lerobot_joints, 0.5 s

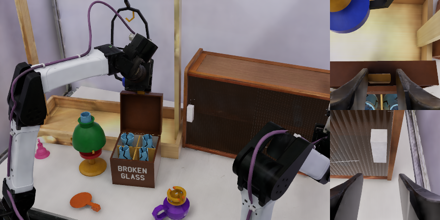R joints -33 87 47 24 -29 -9, 413 -477 184, 97 -5 -25, -4 -100 1, 42. L joints -35 107 105 -43 -34 -30, 443 99 260, 80 13 -59, 16 -99 1, 31. Camera -545 -301 884, 79 26 -55, 31 -95 0
{"right_j1.pos": -33.1, "right_j2.pos": 87.3, "right_j3.pos": 46.9, "right_j4.pos": 24.3, "right_j5.pos": -28.7, "right_j6.pos": -9.0, "right_grip.pos": 49, "left_j1.pos": -34.8, "left_j2.pos": 106.8, "left_j3.pos": 105.4, "left_j4.pos": -42.9, "left_j5.pos": -34.2, "left_j6.pos": -29.6, "left_grip.pos": 36}

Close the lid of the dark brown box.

{"right_j1.pos": -33.1, "right_j2.pos": 87.3, "right_j3.pos": 46.9, "right_j4.pos": 24.3, "right_j5.pos": -28.7, "right_j6.pos": -9.0, "right_grip.pos": 49, "left_j1.pos": -34.8, "left_j2.pos": 107.0, "left_j3.pos": 106.0, "left_j4.pos": -43.7, "left_j5.pos": -34.6, "left_j6.pos": -30.0, "left_grip.pos": 24}
